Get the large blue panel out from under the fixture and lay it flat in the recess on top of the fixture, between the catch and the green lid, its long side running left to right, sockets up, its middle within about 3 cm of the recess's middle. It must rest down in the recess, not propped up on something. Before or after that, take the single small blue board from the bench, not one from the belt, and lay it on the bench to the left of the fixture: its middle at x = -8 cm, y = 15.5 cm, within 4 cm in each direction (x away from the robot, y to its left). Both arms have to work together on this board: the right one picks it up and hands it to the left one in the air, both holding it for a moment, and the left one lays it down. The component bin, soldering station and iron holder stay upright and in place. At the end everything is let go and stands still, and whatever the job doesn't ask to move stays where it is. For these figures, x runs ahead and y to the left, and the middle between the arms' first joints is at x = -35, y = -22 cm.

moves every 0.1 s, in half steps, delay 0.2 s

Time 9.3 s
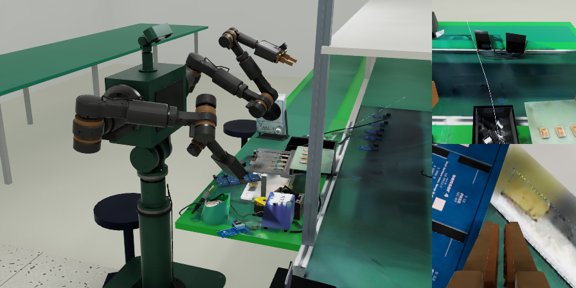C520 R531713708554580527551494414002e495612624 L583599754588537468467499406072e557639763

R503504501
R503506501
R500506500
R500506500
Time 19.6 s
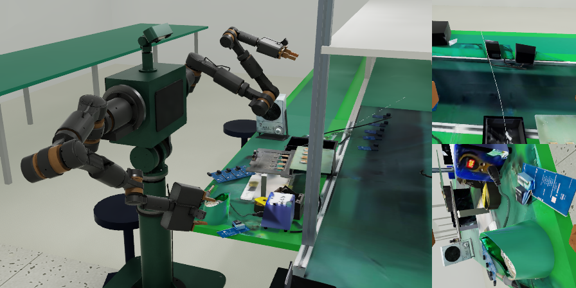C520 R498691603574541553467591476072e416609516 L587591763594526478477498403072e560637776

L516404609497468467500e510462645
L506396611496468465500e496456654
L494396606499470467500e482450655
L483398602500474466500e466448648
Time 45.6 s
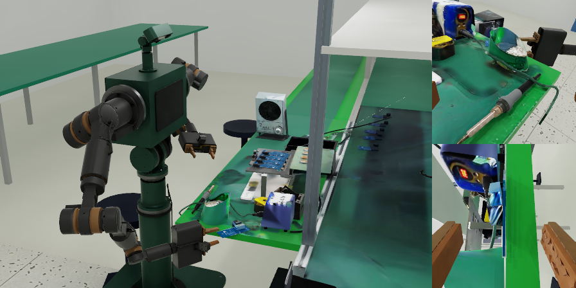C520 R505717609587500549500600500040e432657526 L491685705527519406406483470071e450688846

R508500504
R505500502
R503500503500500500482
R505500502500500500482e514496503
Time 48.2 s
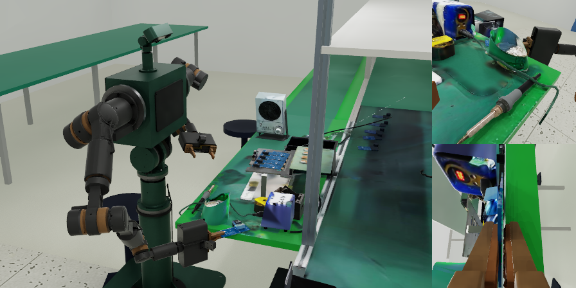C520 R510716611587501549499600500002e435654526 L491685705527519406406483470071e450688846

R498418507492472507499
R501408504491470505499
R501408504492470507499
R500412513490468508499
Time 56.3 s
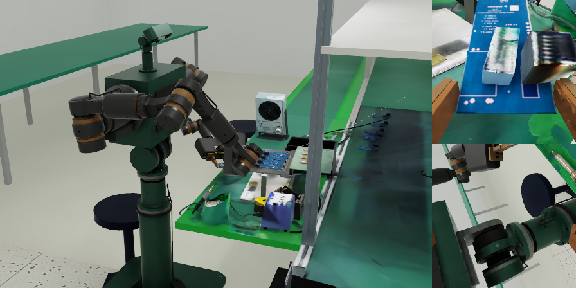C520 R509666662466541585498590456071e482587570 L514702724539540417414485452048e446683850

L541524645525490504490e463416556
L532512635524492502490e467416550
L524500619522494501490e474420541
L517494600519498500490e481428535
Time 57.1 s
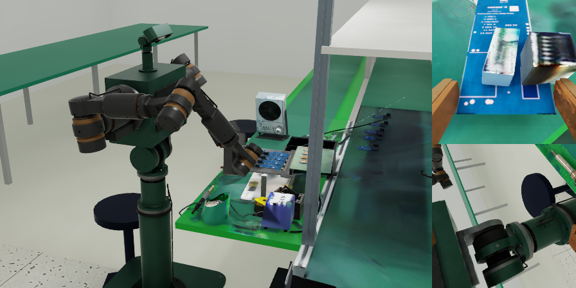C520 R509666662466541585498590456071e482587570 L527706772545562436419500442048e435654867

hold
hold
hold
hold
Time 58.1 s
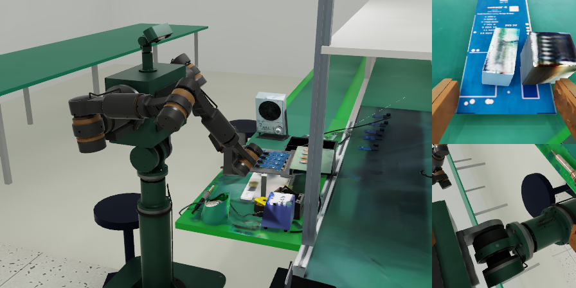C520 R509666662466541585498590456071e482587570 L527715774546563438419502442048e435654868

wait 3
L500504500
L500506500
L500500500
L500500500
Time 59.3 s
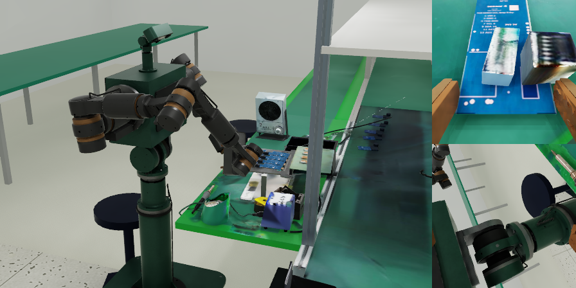C520 R509666662466541585498590456071e482587570 L527715774546563437419502442054e435654867

hold
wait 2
L492484507
L482468515
L476462515
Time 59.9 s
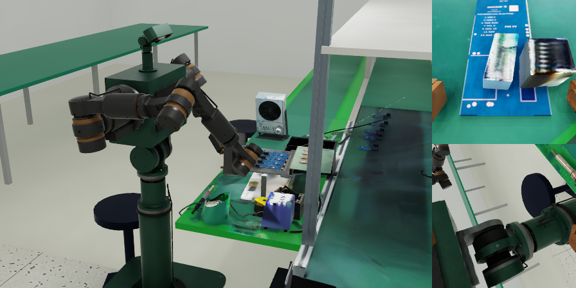C520 R509666662466541585498590456071e482587570 L526714774546563437419501442063e434651868

L474460511
L465444508500500500508
L458428507501500502508
L474460505
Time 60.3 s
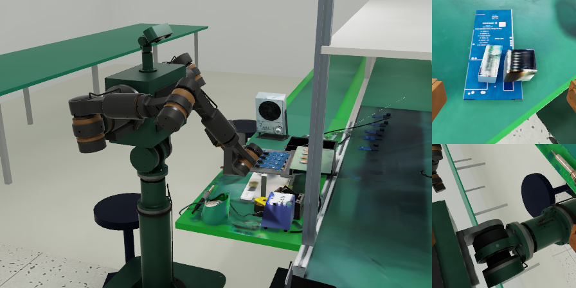C520 R509666662466541585498590456071e482587570 L521703776546563437418502442069e429641869

L492494503e487492494
Le492506495
hold
hold
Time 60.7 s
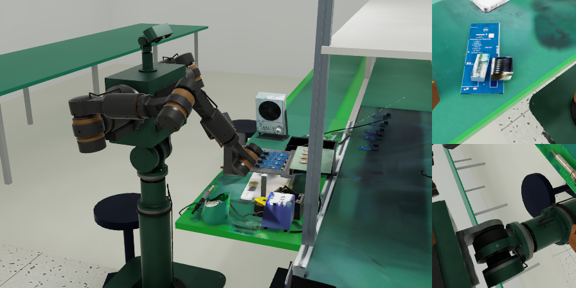C520 R509666662466541585498590456071e482587570 L517698777545564437418501442071e425633868

hold
hold
hold
hold
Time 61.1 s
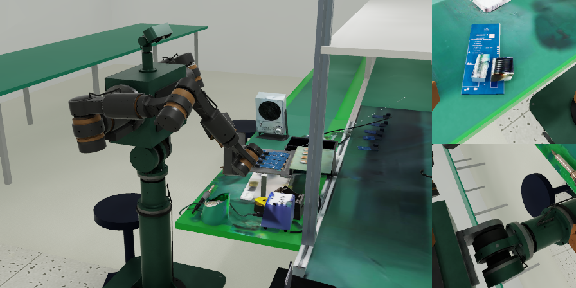C520 R509666662466541585498590456071e482587570 L517698777545563437418501442071e424633868

hold
hold
hold
hold
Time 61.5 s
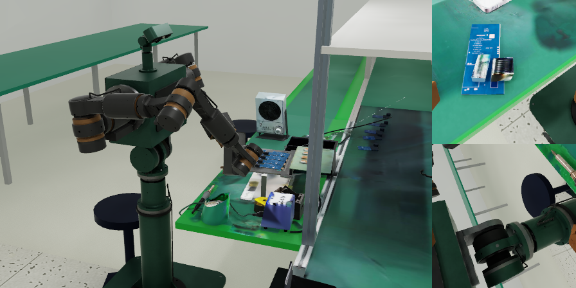C520 R509666662466541585498590456071e482587570 L517698777545564437418501442071e424633868

hold
hold
hold
hold
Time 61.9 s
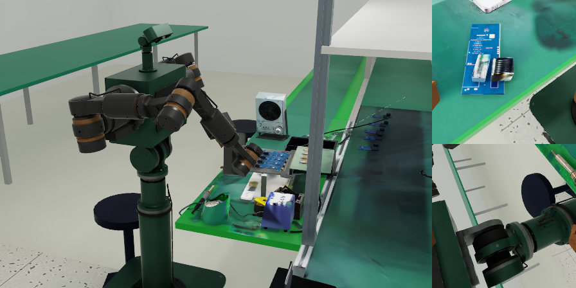C520 R509666662466541585498590456071e482587570 L517698777545563437418501442071e424633868

done
